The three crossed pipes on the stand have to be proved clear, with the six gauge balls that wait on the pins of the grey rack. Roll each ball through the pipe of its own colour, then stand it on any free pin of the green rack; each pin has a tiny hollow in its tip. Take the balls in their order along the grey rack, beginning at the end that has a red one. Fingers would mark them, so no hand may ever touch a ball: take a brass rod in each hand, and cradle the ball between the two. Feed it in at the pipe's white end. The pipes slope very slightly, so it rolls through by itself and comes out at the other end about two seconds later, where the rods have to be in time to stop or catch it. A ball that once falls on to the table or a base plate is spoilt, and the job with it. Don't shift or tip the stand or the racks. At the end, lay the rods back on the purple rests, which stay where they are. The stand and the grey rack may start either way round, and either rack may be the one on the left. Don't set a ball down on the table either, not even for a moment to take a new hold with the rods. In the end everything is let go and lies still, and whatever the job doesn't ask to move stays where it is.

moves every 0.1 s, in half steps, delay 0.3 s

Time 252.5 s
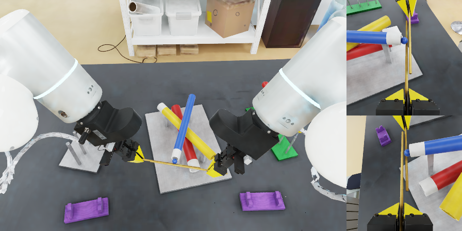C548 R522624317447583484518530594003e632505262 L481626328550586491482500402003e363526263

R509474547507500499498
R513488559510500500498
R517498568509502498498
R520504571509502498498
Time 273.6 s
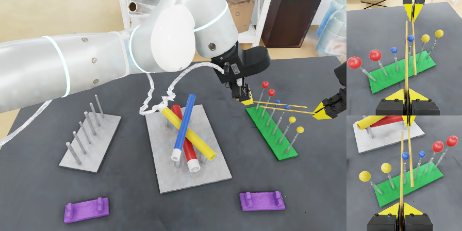C548 R594618354450586509518500598003e660512241 L552617366550586491482500402004e424545297

R502510499 L498518497
R499508498 L498516497
R500504500 L498512497
R500500500 L499508496
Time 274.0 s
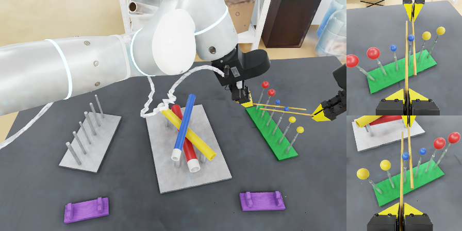C548 R594619354450586509518500598003e660512242 L552619366550586491482500402004e424546297

L500508497
L500506497
L500506497
L499506498
L499504498
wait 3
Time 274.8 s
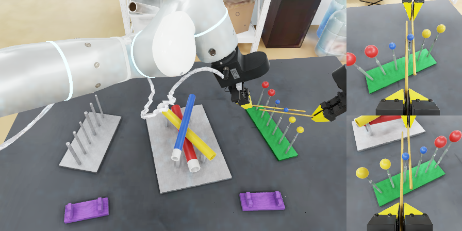C548 R594620354450586509518500598003e660512242 L552620365550586491482500402004e424546297

hold
R498500501 L499502498
R497502500 L497502500
R497502500 L497502500
R496504501 L496502501
R496504501
R497504500 L497502500
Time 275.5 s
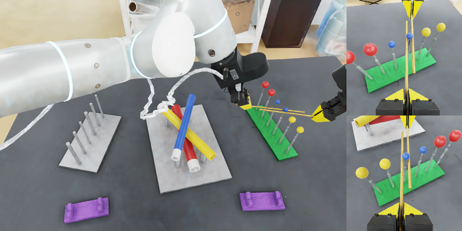C548 R594620354450586509519500598003e660512242 L552620365550586490482499402004e424546297

hold
hold
L497498502
L498496504
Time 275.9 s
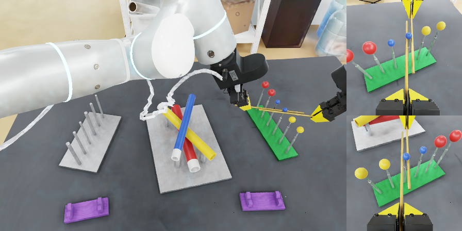C548 R594620354450586509519500598003e660512243 L552621365550586490482499402004e424547297

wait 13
R499502498
hold
hold
hold
hold
hold
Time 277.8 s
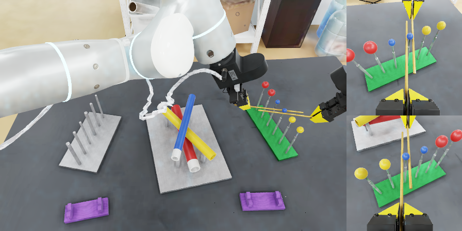C548 R593621354450586509519500598003e660512243 L551621365550586490482500402004e424547297

hold
L500502500
hold
hold
hold
hold
hold
hold
R500502500
hold
hold
hold
hold
R498500501
R498498501
hold
hold
hold
hold
hold
hold
hold
hold
hold
hold
hold
hold
L500502500
R500502500
hold
hold
hold
R499502498 L501500502
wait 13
R500498500 L500498500
R500496500 L500496500
R500494500 L500494500
R500492500 L500492500
R501492502 L501494502
R501492502 L501494502
R504494502 L503494500
R506494501 L506496498
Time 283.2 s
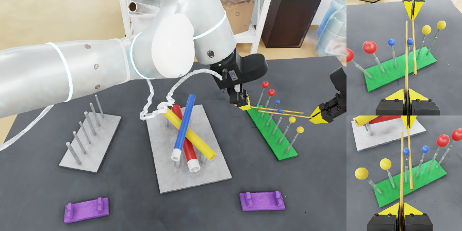C548 R593621354450586509519501598003e659512243 L552621365550586490482499402004e424547297

R508494501 L509496498
R510496500 L510498497
R511496501 L510498497
R510498500 L510500497
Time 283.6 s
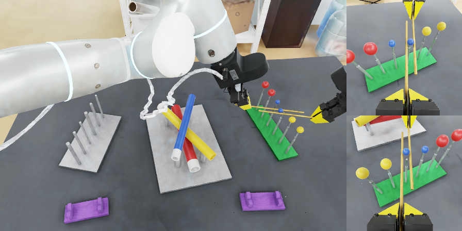C548 R593621354450586509519501598003e660512243 L552621365550586491482500402004e424547297

R508498501 L509498498
R508498501 L506498498
R506498501 L504498499
R506498501
